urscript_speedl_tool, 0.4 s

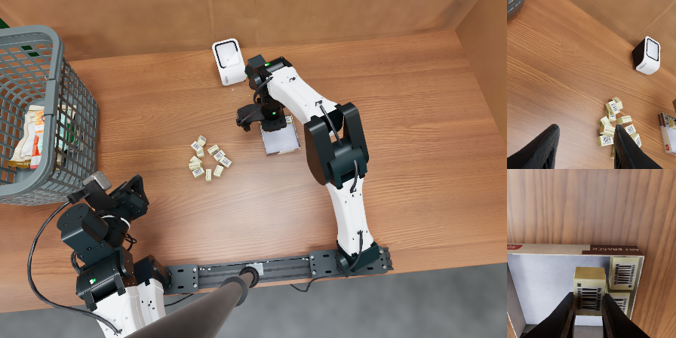R 44 779 398, 3 100 -1, -19 1 98, 19. L -296 642 179, 0 46 89, 83 -49 26, 40. Camera 824, -1 95 32, 100 1 0

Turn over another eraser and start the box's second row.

speedl(in_tool([-0.001, -0.007, 0.021, 0.06, -0.01, 0.00]), a=5) # right
rq_move(224) # right
speedl(in_tool([0.000, 0.002, 0.000, -0.01, 0.00, 0.00]), a=5) # left
rq_move(155) # left
